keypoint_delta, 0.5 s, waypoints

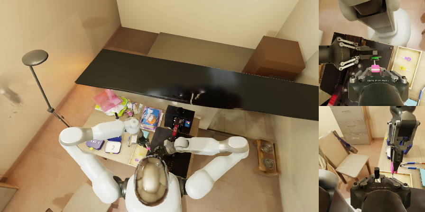R -66 1205 357, -78 62 -5, 7 16 98, 14. L -76 1181 409, 31 93 -17, -95 32 3, 24. Camera 1455, 1 83 56, 100 -1 0

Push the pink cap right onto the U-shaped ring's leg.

R500501500502501513500497487 L504513497511496499488504500
